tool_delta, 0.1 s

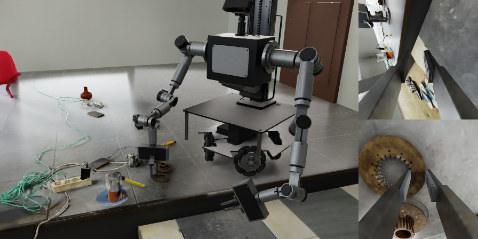R -137 893 1563, 1 100 0, -99 1 17, 22. L 196 829 1182, -65 57 49, 45 82 -35, 19. Base. Camera 914, 0 34 94, 100 0 0

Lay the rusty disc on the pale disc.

R500500504499500499512 L500500500500500500499 B500500500
